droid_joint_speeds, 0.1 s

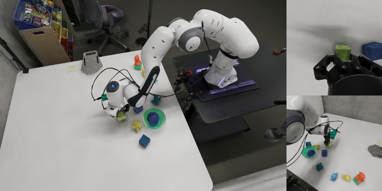R joints -8 65 15 -79 -22 141 -82, 697 51 38, -1 -1 -100, -99 -15 1, 48. Camera 679 550 1040, -15 -52 -84, -96 27 0

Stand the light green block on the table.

[0.02, 0.00, -0.02, 0.00, 0.03, 0.01, -0.01, 0.90]
